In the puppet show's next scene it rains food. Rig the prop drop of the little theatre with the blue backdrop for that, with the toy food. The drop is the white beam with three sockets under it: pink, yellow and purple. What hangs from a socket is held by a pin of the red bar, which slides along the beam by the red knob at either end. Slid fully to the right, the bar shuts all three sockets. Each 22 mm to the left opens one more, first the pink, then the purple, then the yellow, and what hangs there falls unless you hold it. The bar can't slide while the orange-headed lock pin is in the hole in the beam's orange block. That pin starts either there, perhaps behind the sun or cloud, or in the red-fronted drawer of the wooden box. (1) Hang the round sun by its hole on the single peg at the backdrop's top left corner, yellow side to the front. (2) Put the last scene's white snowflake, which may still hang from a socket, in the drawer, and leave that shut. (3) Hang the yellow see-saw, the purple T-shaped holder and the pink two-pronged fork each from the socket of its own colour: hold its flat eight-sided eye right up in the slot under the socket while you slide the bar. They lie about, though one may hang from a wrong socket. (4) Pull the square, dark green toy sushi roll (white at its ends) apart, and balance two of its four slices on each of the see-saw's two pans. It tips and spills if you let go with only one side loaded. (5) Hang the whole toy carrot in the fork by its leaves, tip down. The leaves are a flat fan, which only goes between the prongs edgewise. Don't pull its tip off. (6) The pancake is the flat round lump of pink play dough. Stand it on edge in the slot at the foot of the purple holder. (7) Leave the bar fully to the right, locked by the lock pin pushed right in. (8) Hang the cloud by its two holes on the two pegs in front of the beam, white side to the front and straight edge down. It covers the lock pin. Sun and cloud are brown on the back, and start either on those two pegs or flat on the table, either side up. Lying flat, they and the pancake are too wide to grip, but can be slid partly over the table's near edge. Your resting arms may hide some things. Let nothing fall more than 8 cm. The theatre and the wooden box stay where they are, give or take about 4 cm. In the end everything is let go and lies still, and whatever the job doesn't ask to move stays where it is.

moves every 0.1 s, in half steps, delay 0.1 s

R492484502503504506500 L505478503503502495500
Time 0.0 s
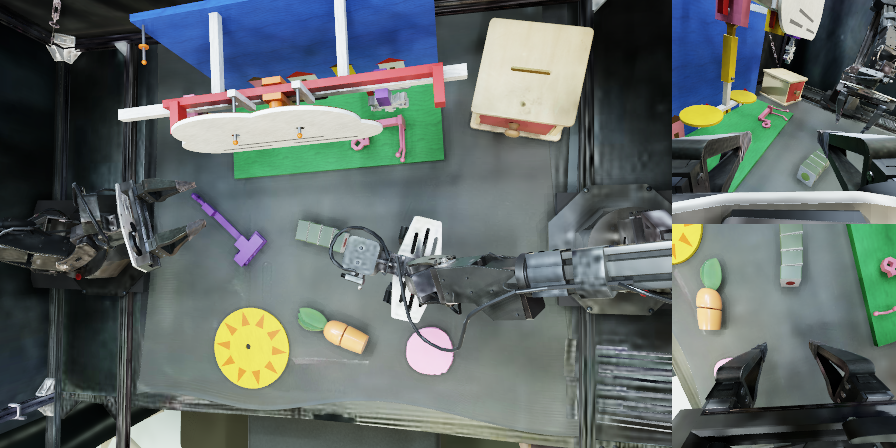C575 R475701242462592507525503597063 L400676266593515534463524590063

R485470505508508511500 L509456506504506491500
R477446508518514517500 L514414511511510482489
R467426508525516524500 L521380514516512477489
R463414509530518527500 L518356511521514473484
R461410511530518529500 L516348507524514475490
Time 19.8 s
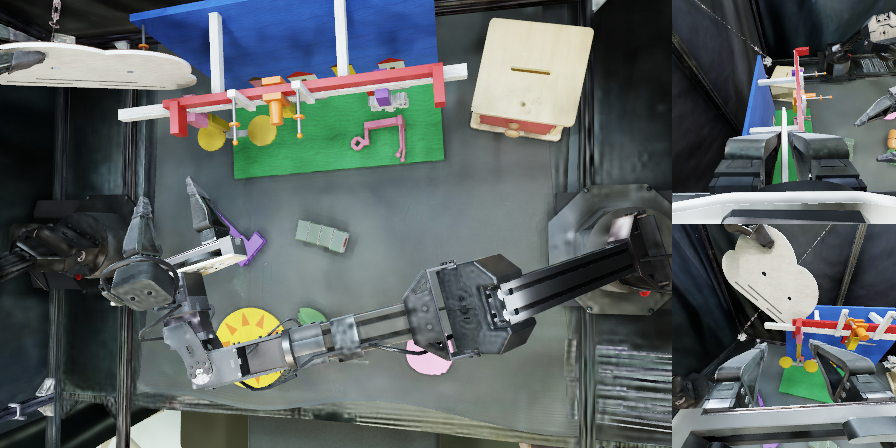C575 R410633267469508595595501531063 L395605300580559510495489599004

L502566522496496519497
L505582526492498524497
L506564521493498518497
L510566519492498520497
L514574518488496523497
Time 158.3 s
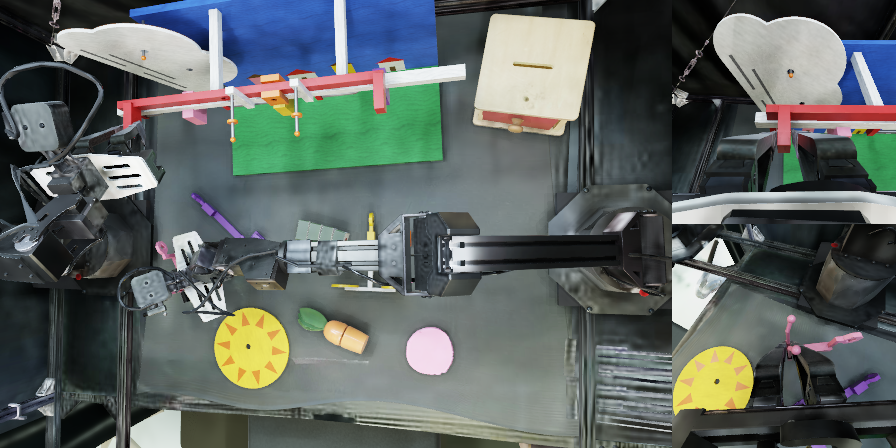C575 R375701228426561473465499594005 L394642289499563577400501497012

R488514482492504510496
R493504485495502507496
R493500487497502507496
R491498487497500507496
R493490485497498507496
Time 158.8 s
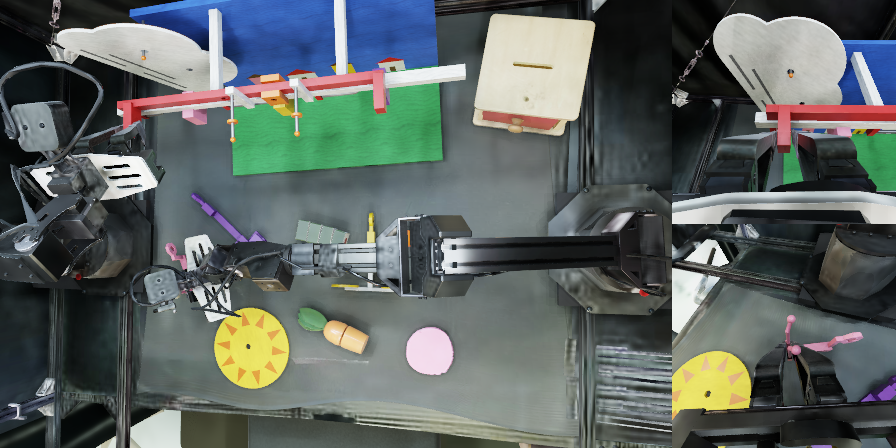C575 R375708228425560473467502594005 L394642289499563577400501497012

R493488485499498506496
R493486487499500506496
R491482487499500506496
R491480485497500507496
R491482485497498507496
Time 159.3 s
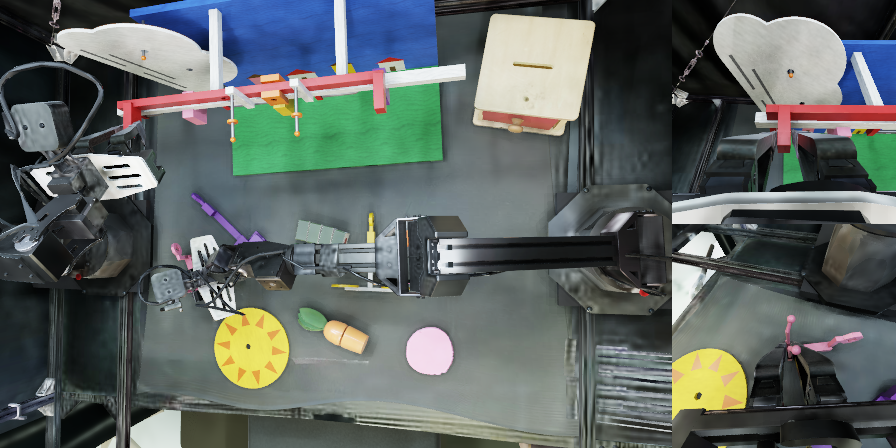C575 R375713228425560473467502594005 L394642289499563577400501497012

R491478485498498509496
R493482487499500506496
R496486489
R495486487
R498486488
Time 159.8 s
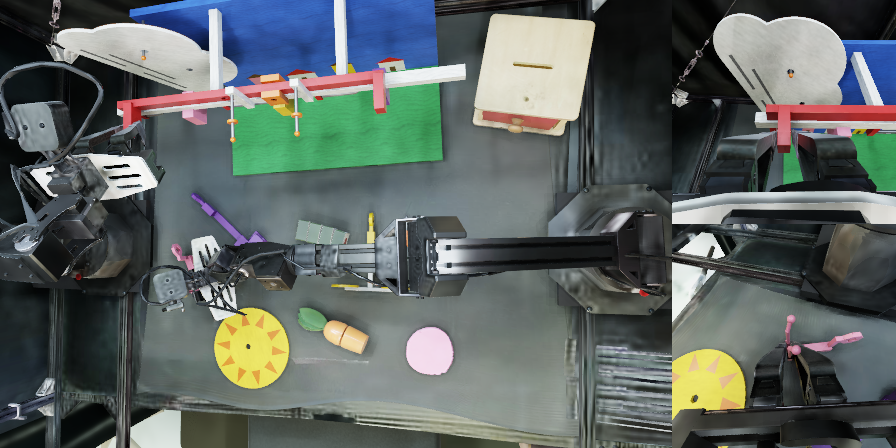C575 R374713228424559473467501595005 L394642289499563577400501497012

R497486486
R497486486
R497486486
R497486486
R497486486
R497486486
R497486486
R497486486
R498486488
R498488488
R497486493
R496488501
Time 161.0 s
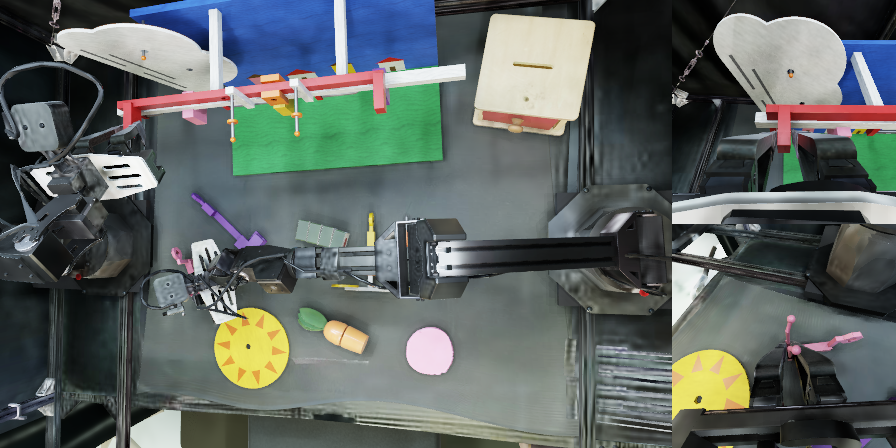C575 R374713225424559472466501594005 L394642289499563577400501497012

R497488507
R495488507
R495486507
R495488507
R495486507
R497488507
R495486507
R495486507498502502534
R495486507498502502534
R495486507498502502526
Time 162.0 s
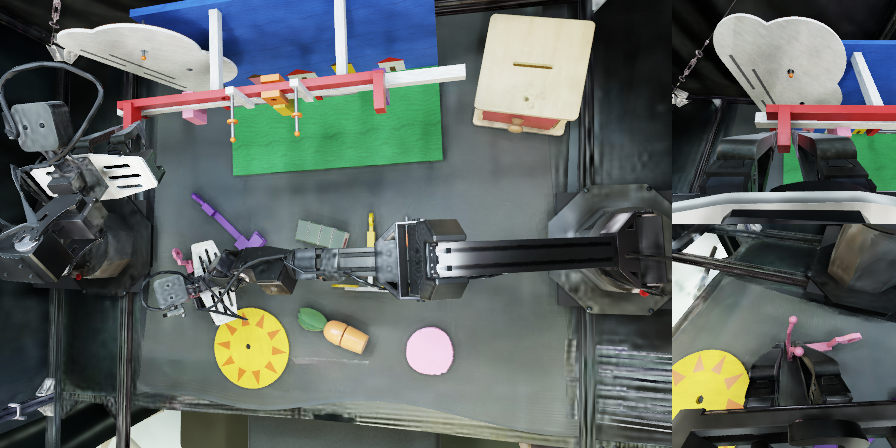C575 R374713225424559472466501594032 L394642289499563577400501497012

R495486507498502502507
R497488507
R495486505
R497488505
R509464515
R524438520499500506500
R542426529499502504500
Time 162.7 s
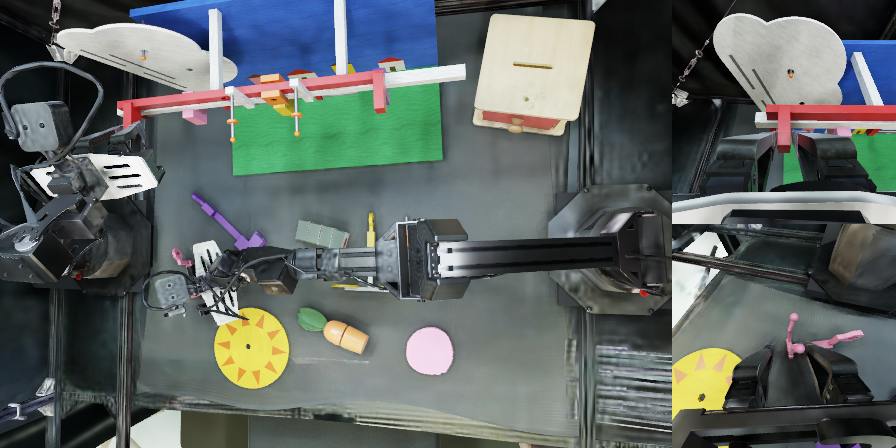C575 R376713225425559472466502594038 L394642289499563577400501497012

R550416539497508505500
R554428547491518498500
R555440544488524490500
R557452540485530485500
R558458538484532483500
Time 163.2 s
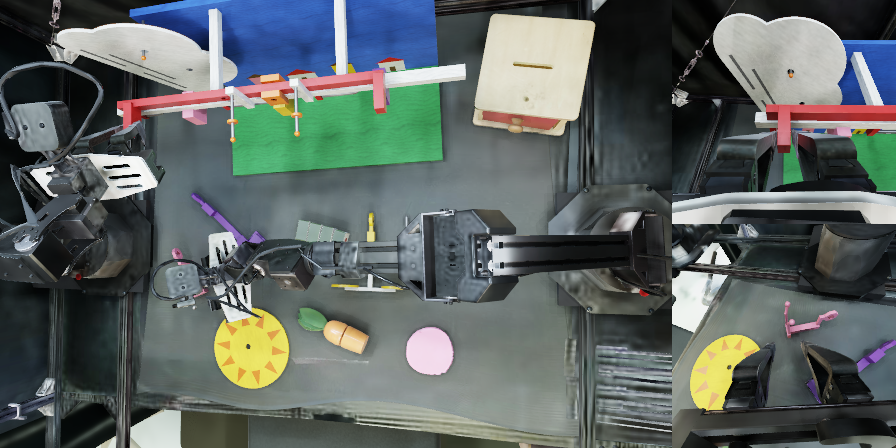C575 R390703230426563476477511597038 L394642289499563577400501497012

R562464539486534480500
R564468539486534478500
R566474536488534478505
R568478536490534478505
R568480536490534480500
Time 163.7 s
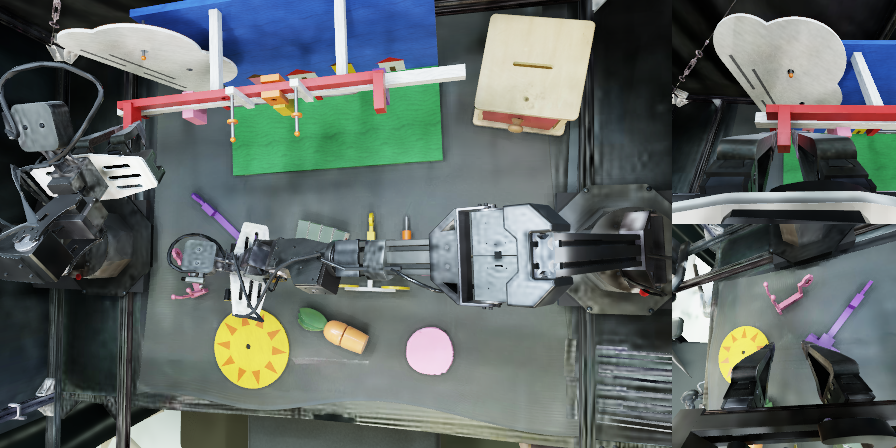C575 R404699236434573485508527596042 L394642289499563577400501497012

R569482531490534480500
R568484528492534479500
R568484524492536479500
R567484518492536479500
R568484515492534479500
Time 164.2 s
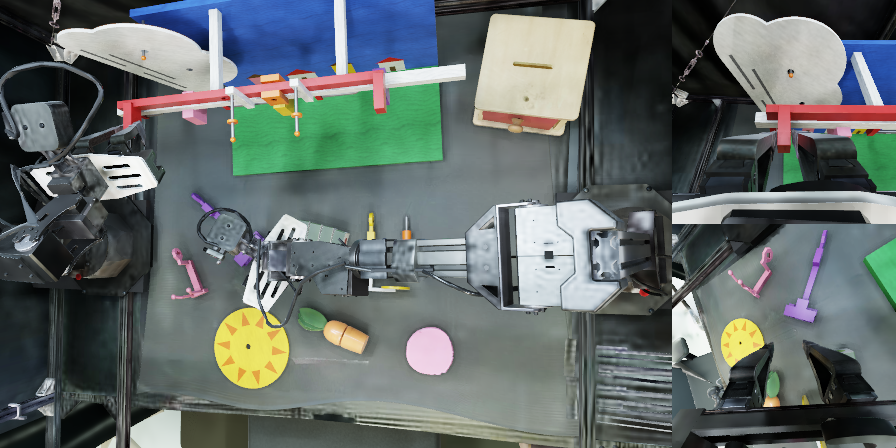C575 R417698241443582494538533587043 L394642289499563577400501497012

R569486517494534479505
R567486518494536479505
R569486517494538479500
R570488515494538479500
R570488515496538478500
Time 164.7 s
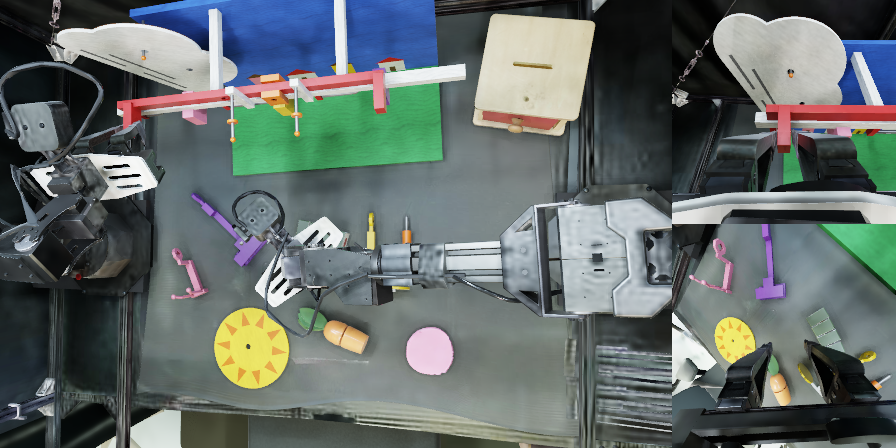C575 R433695243459591502569530566047 L394642289499563577400501497012

R570488515496538478500
R572490513496536478500
R574492512496536478500
R572494513495538476500
R567494511495538476500
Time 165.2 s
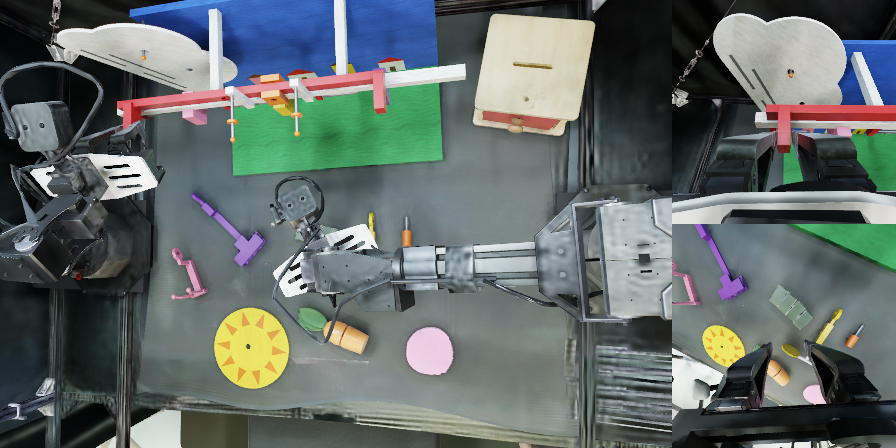C575 R448693245476597507590520540047 L394642289499563577400501497012

R563496510495540476500
R559500509495540476500
R547504509496540478500
R536508509496538478500
R527520511497530482500
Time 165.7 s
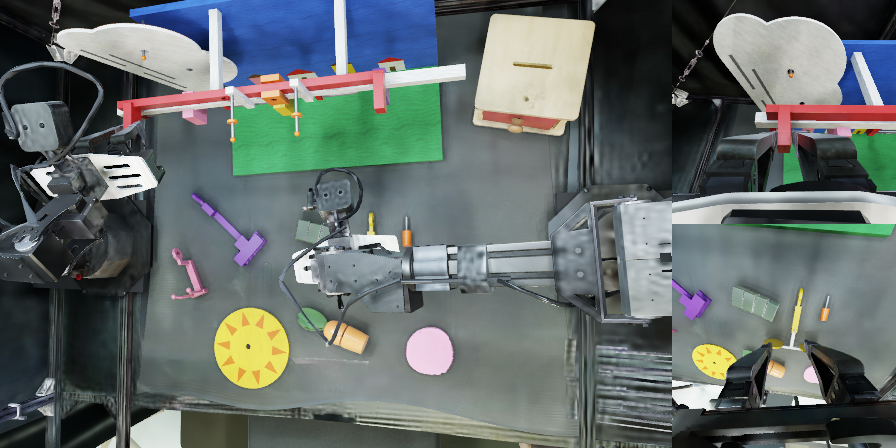C575 R459692246492599507599507513047 L394642289499563577400501497012

R517530513497520486500
R511534514498514490500
R510528512500510492500
R509530513501506494500
R506528511501504494500
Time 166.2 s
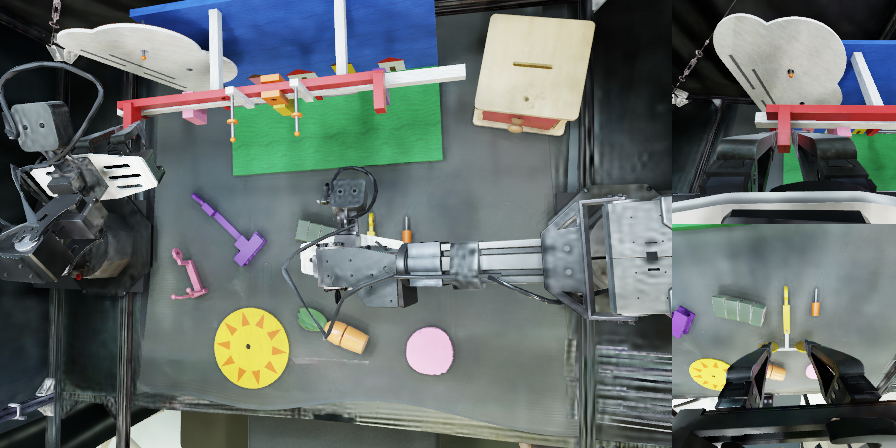C575 R462696246499600505600501500047 L394642289499563577400501497012

R506530511501504494500
R504530511501504496500
R505524513
R504514511
R502504512502502498500
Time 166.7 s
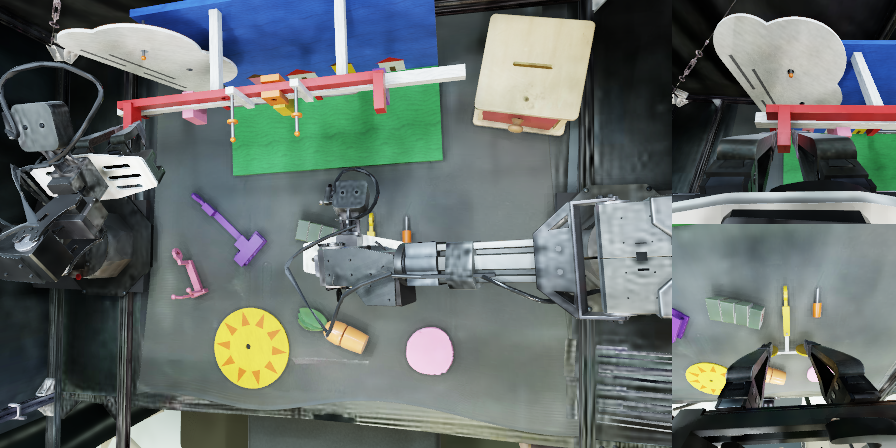C575 R462699246500600504600500499047 L394642289499563577400501497012

R502504512
R502504512
R502504512
R502504512
R502504512
R502504512
R502504512
R502504512
R501504506
R501504504
R500504502
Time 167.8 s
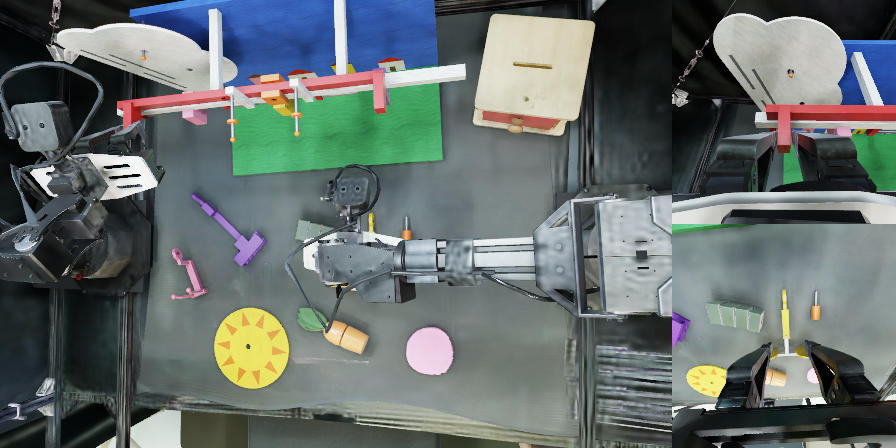C575 R462699247500600505600500498047 L394642289499563577400501497012

R500504502
R500504502
R500504502
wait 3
R500520502
R503536506
R505552505502498500500
R505554507
R505550505
R505542505
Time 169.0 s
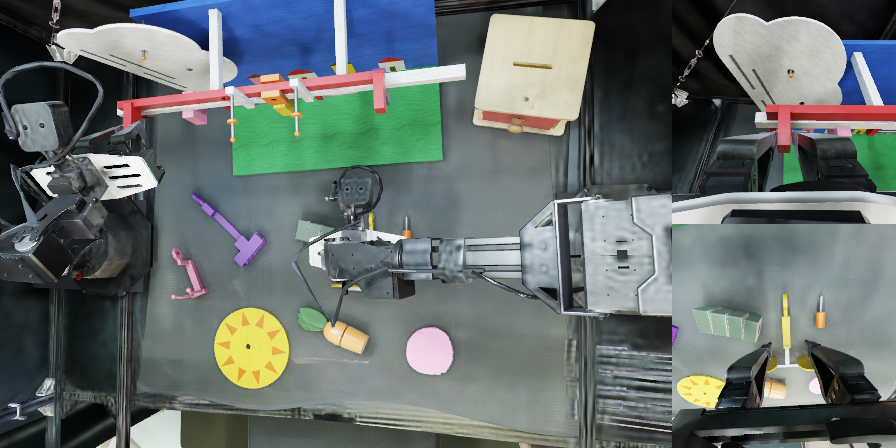C575 R462707248500600506600500499047 L394642289499563577400502497012

R503534504
R503528504500498498500
R504524501
R504516501
R504514501
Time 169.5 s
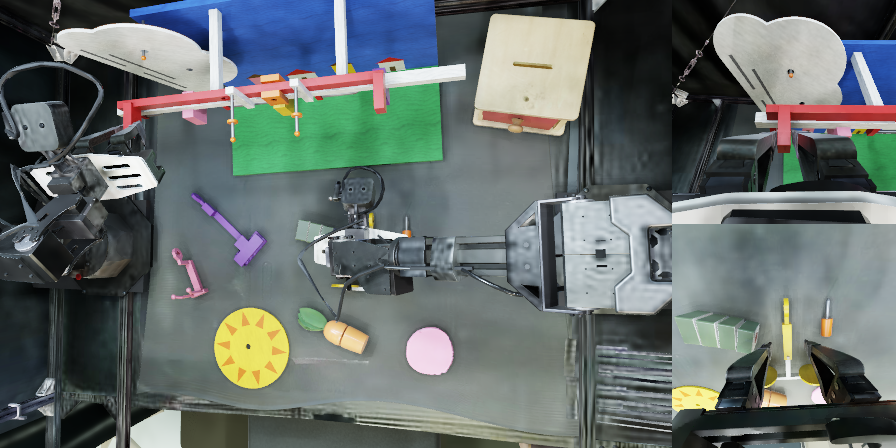C575 R462713249501600506600499499047 L394642289499563577400502497012

R504516501
R504520501
R504514501
R504508499
R502504500
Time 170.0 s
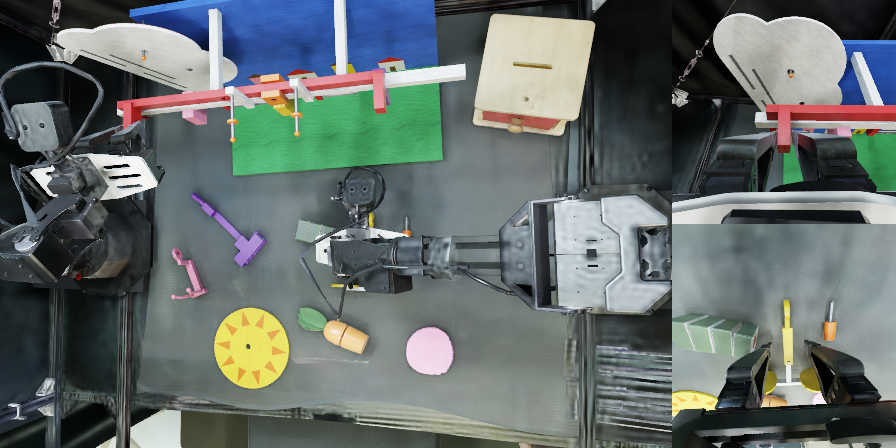C575 R462715249501600506600499499047 L394642289499563577400502497012

hold
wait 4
R500500500500500502460
R500500500500500502460
R500500500500500500466
R502500500500500500486
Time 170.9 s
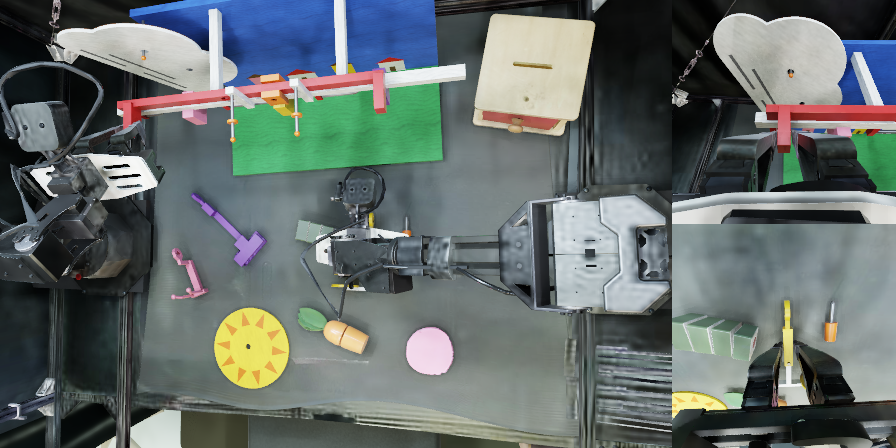C575 R462716249501600506600499500014 L394642289499563577400502497012

R502498500500500500489
R502498500500500500489
R502500500500500500489
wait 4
R498472498
R494444499501500504490
R490422502507500507490
R486412503514500508490
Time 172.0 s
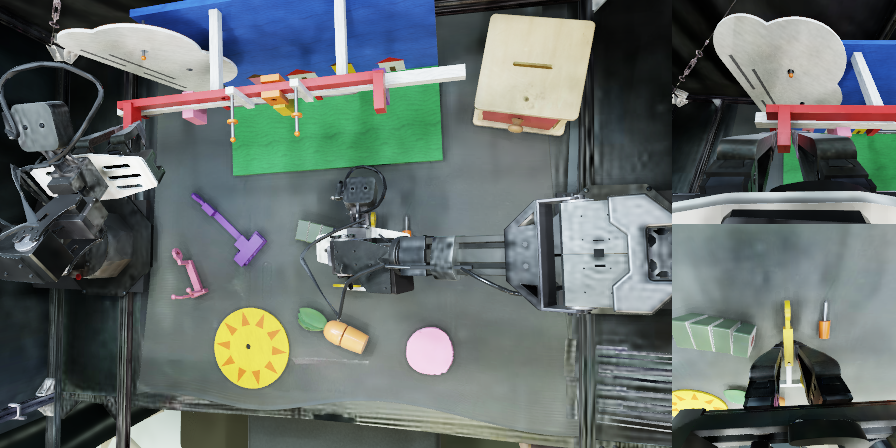C575 R463712250501600507600499500013 L394641289499563577400502497012

R489418514526502507490
R490422524534502510490
R493428538543500510490
R495432550545500512490
R497440558547502509490
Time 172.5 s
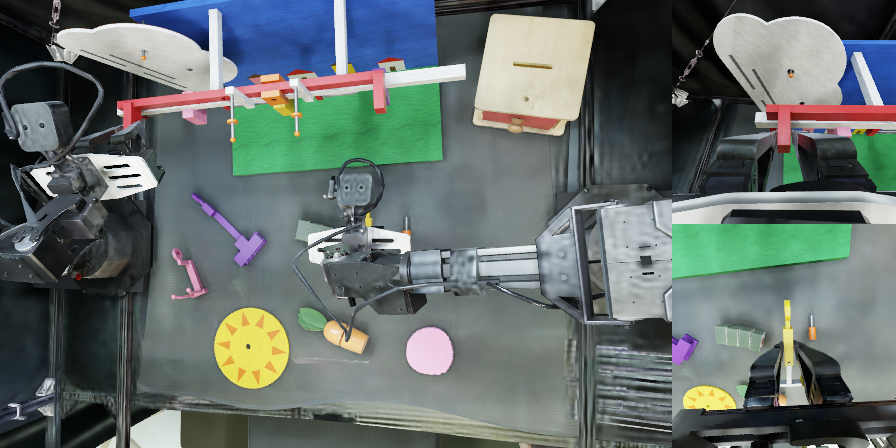C575 R464698256499596529600502497013 L394641289499563577400502497012

R500448563548502507490
R500468561549502503490
R497480558549502501490
R489494551549500499490
R484502546551500498490
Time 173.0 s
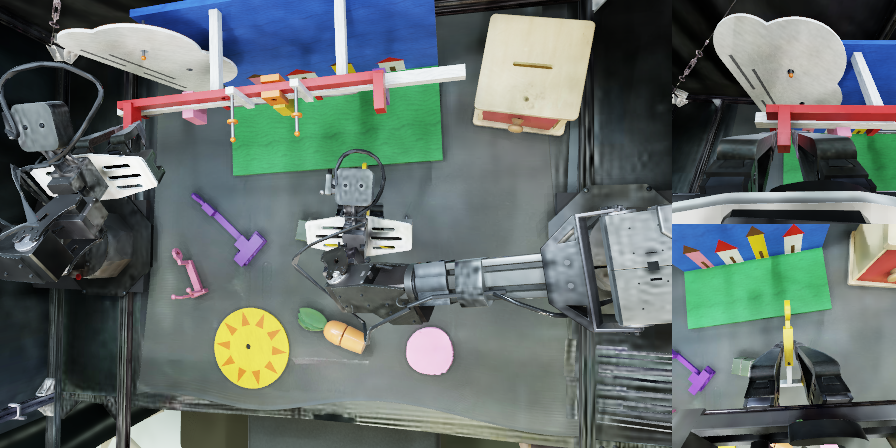C575 R464690270498580560600506496013 L394641289499563577400502497012

R471504542551498500490
R465504539551498500490
R457500541549496501490
R453496542549496501490
R450486546549496501490
